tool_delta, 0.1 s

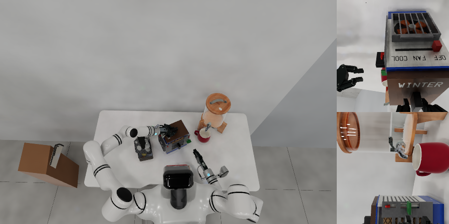R 174 1278 433, -43 11 90, 5 99 -10, 25. L 30 1161 534, 70 64 32, -42 0 91, 27. Camera 1396, 0 87 50, 100 0 0

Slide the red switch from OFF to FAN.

R500500500500500500501 L510508463499496500501
